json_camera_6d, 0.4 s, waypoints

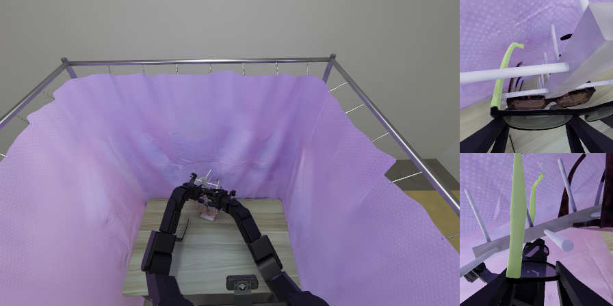R -105 226 1197, -76 -37 53, -10 88 47, 40. L -183 211 1219, 37 3 93, 89 28 -36, 55. Camera 1371, 0 -68 -73
{"right": {"position": [-0.105, 0.226, 1.197], "rotation": [0.638, -0.310, 0.705, -0.095, 0.876, 0.472], "gripper": 0.040}, "left": {"position": [-0.183, 0.211, 1.219], "rotation": [0.272, -0.959, -0.080, 0.888, 0.282, -0.365], "gripper": 0.055}}

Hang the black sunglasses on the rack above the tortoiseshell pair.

{"right": {"position": [-0.097, 0.228, 1.218], "rotation": [0.648, -0.254, 0.718, -0.119, 0.897, 0.425], "gripper": 0.000}, "left": {"position": [-0.177, 0.218, 1.235], "rotation": [0.278, -0.960, -0.037, 0.888, 0.271, -0.371], "gripper": 0.050}}
